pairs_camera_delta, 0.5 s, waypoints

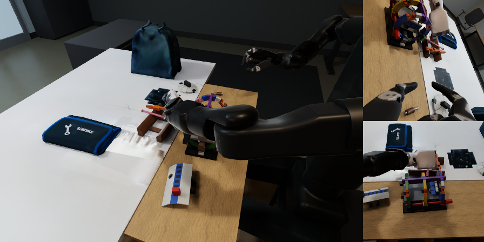R 266 -226 885, -78 62 -4, -61 -78 -13, 21, tips 9 93 176, 9 135 188, -6 89 119, -24 94 123, -44 99 121. L -61 -24 835, -62 35 71, 44 -60 67, 21, tips -13 102 175, -12 148 178, 3 103 116, 23 104 115, 41 111 118. Camera 570, 0 -77 -63

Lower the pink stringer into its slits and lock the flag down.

R: grip=+4 thumb thumb_x=+0 thumb_y=+0 thumb_z=+0 index index_x=+0 index_y=-1 index_z=+0 ring ring_x=+0 ring_y=+0 ring_z=+0 | L: position x=-8 y=+11 z=+17 rotation rx=+0.4 ry=+0.0 rz=+0.0 grip=-1 thumb thumb_x=+0 thumb_y=+0 thumb_z=+0
